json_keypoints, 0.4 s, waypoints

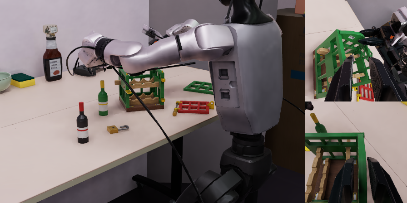R 409 -11 139, 44 74 -51, 86 -51 0, 18. L 376 109 172, 35 -90 -24, -54 -41 73, 19. Camera -585 954 466, 66 -68 -32, -72 -69 0
{"right": {"points": [356.4, -99.8, 200.6, 392.5, -1.2, 139.3, 425.5, -20.7, 139.4]}, "left": {"points": [333.3, 217.4, 201.4, 365.0, 100.9, 186.8, 386.4, 117.0, 158.0]}}

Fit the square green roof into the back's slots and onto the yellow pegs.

{"right": {"points": [340.2, -126.9, 230.7, 379.2, -30.2, 168.3, 411.0, -50.3, 168.4]}, "left": {"points": [333.2, 217.4, 201.2, 365.2, 101.1, 186.3, 386.3, 117.0, 158.0]}}
